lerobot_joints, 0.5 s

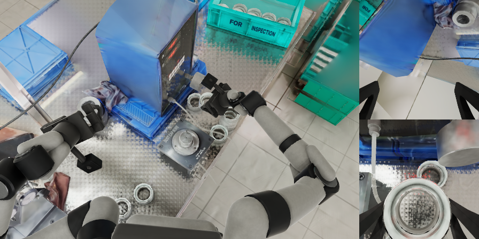R joints -45 46 -47 -100 36 39 -33, 527 -94 134, 30 56 -77, 88 -48 -1, 69. L joints 41 74 126 -140 31 -35 -91, 281 238 446, 78 -4 -62, -29 86 -42, 89. Camera -38 -20 1115, 44 3 -90, 7 -100 1
{"right_j1.pos": -45.3, "right_j2.pos": 45.5, "right_j3.pos": -47.4, "right_j4.pos": -99.8, "right_j5.pos": 35.9, "right_j6.pos": 39.3, "right_j7.pos": -33.2, "right_grip.pos": 77, "left_j1.pos": 40.6, "left_j2.pos": 73.7, "left_j3.pos": 125.6, "left_j4.pos": -139.5, "left_j5.pos": 31.4, "left_j6.pos": -35.5, "left_j7.pos": -90.6, "left_grip.pos": 99}

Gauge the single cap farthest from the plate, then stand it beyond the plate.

{"right_j1.pos": -49.9, "right_j2.pos": 52.2, "right_j3.pos": -52.6, "right_j4.pos": -109.0, "right_j5.pos": 29.9, "right_j6.pos": 30.8, "right_j7.pos": -48.1, "right_grip.pos": 31, "left_j1.pos": 40.6, "left_j2.pos": 73.7, "left_j3.pos": 125.6, "left_j4.pos": -139.5, "left_j5.pos": 31.4, "left_j6.pos": -35.5, "left_j7.pos": -90.6, "left_grip.pos": 99}
